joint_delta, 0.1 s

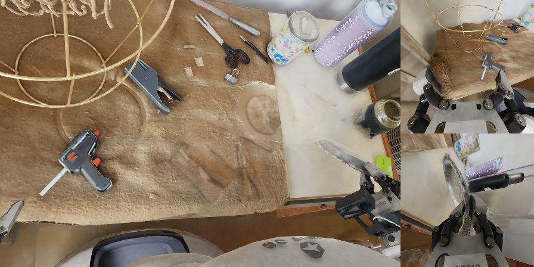R joints 17 71 -55 -130 -123 4 -11, 267 -403 123, 97 1 -23, 22 -36 91, 3. L joints 155 -83 -120 -130 68 -36 4, 251 339 154, 92 -28 -27, -29 -96 1, 126. Camera 148 188 719, 30 -32 -90, -10 -95 30

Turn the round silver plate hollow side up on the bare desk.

R510510507497756436486497
